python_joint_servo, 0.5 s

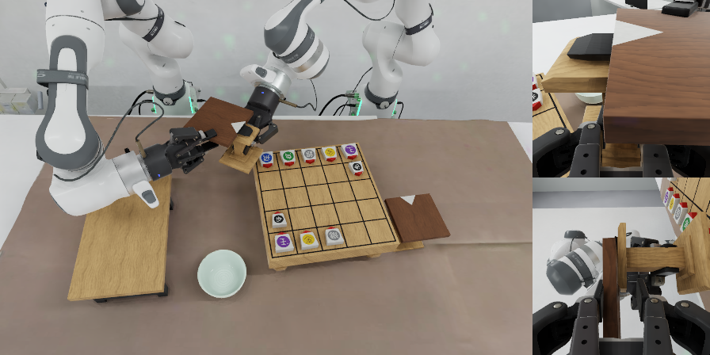R joints -19 28 19 -96 64 67 -35, 501 -172 268, -51 86 1, -1 0 -100, 33. L joints -33 4 -21 -122 119 154 -130, 475 -107 208, 83 -41 -37, -44 -90 1, 27. Camera 1052 -54 873, -59 1 -81, 0 100 2
right.servo_j([-0.340, 0.489, 0.328, -1.684, 1.118, 1.174, -0.614])
right.gripper.move(0.033)
left.servo_j([-0.581, 0.072, -0.366, -2.131, 2.072, 2.687, -2.273])
left.gripper.move(0.027)

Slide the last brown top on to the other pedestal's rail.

right.servo_j([-0.345, 0.486, 0.325, -1.690, 1.123, 1.166, -0.623])
right.gripper.move(0.032)
left.servo_j([-0.575, 0.075, -0.364, -2.137, 2.070, 2.687, -2.270])
left.gripper.move(0.000)
